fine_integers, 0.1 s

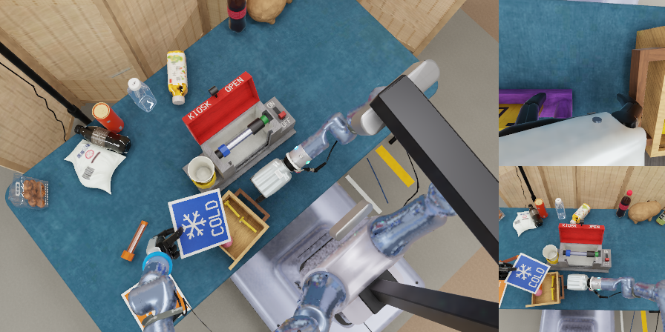R 309 11 37, 0 7 -100, -3 100 7, 96, tips 0 47 131, 0 158 137, -11 89 83, -29 88 79, -49 93 78. L 374 286 193, 19 -93 -32, 41 37 -83, 3, tips 7 80 130, 10 109 135, 16 85 84, 33 86 78, 51 92 73. Camera 204 194 1292, 16 -15 -98, -66 -75 1
30856,1090,3674,493,-31371,-1042,9573,45,4682,13076,42,15820,13690,-1125,8926,8270,-2946,8845,7948,-4875,9341,7816,37366,28553,19289,3359,22526,-15300,305,724,7986,12990,975,10909,13513,1565,8516,8406,3292,8625,7757,5127,9247,7339

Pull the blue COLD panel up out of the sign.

30848,1090,3675,486,-31371,-1049,10082,45,4692,13078,41,15807,13694,-1125,8927,8270,-2947,8844,7956,-4875,9342,7816,35946,31194,17523,1616,22328,-15819,0,729,7913,13021,978,10953,13538,1565,8516,8406,3296,8624,7767,5124,9247,7332
